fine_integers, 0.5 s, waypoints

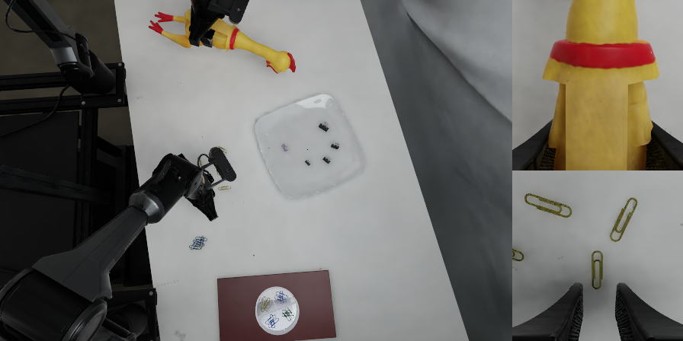R 211 -42 33, 0 0 -100, 32 -95 0, 23. L 315 313 125, 0 0 -100, -52 -86 0, 54. Camera 319 -160 757, 4 19 -98, 98 -21 0
21050,-4223,3311,30987,5060,38,2287,31457,31328,12548,30272,-8400,-40,5430

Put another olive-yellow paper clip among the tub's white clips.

21806,-3671,2140,30883,5306,8,2260,31456,31331,12519,30268,-8391,-51,5044
